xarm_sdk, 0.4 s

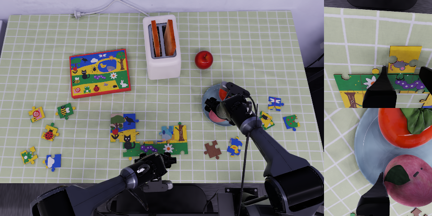R 333 -237 40, 13 -9 -99, -53 -85 1, 75. L 160 19 17, 10 0 -99, -2 100 0, 59. Camera 149 -3 848, 25 -1 -97, -2 -100 0
right.set_servo_cartesian([333.3, -236.5, 40.2, 179.7, -9.3, -31.9])
right.set_gripper_position(636)
left.set_servo_cartesian([160.0, 19.4, 16.7, 179.8, 5.9, -178.8])
left.set_gripper_position(498)

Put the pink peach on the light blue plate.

right.set_servo_cartesian([333.2, -236.7, 38.4, 179.4, -9.2, -31.8])
right.set_gripper_position(811)
left.set_servo_cartesian([162.1, 27.1, 31.6, 179.9, 5.8, -176.3])
left.set_gripper_position(583)
